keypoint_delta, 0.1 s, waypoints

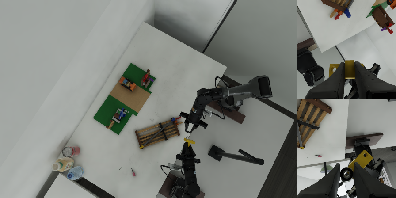R 209 1245 50, -19 71 -67, 86 -20 -46, 19. L 202 1269 -30, -1 40 92, -82 -53 22, 14. Camera 1440, 0 99 17, 100 0 0

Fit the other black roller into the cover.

R499498499520497492488505510 L500500500510507497488493504
